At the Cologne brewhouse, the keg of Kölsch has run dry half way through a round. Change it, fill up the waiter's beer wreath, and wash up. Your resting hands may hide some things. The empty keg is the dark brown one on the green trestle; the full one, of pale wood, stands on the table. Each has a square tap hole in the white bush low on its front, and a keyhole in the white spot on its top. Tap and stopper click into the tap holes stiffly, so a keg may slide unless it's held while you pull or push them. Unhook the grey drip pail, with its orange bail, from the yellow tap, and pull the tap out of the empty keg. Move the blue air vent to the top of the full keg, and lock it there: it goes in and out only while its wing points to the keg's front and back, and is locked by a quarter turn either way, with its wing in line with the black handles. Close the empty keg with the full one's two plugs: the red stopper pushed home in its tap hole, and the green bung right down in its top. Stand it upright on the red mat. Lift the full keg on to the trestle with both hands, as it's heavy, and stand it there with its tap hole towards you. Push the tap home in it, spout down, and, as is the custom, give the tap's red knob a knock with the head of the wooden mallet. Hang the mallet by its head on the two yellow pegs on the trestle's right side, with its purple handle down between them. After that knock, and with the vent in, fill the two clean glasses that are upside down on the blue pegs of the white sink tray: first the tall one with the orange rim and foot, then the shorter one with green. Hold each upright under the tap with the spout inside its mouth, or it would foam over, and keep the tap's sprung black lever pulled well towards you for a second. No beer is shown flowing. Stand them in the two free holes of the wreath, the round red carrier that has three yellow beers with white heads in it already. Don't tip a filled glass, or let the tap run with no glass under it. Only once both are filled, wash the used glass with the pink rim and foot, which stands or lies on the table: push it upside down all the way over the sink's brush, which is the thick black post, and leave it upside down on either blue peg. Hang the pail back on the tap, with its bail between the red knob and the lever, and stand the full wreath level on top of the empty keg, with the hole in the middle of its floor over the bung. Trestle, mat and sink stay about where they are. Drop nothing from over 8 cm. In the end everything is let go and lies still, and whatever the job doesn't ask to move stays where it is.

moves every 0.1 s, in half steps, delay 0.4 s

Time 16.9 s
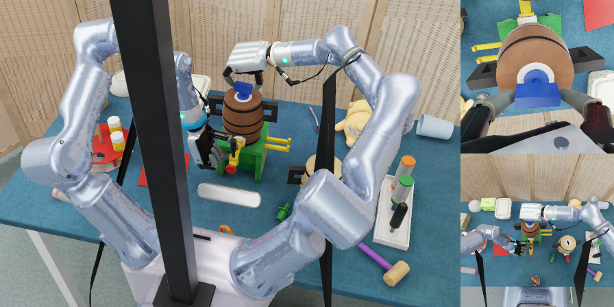C546 R509684486502599515408496538045e575634404 L503721462596526494474597501017e442617438

R503502497501536496500
R503502497501538496500
R503502497501540496500
R501502498500540498500
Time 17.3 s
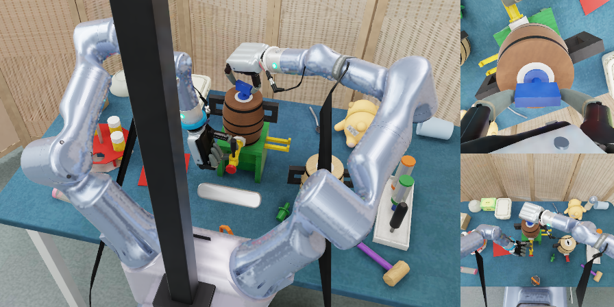C546 R509684486505599514422495563045e575620399 L503721462596526494474597501017e442617438

R501502498500540500500
R500502498500540500500
R499502496500540498500
R497504497500538498500
